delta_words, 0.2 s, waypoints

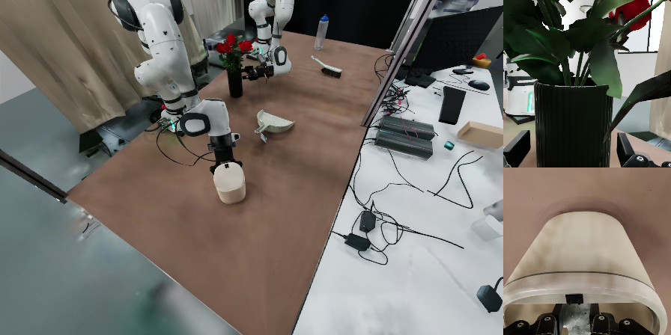R -119 728 479, 9 89 -45, 97 2 24, 29. L -95 687 1325, -97 -2 -24, -24 0 97, 88. Camera 830, -2 79 61, 100 3 0

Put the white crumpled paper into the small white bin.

R right 6 down 12 near 9 tipright 1 close 29 L left 11 down 4 near 5 ccw 1 tipright 1
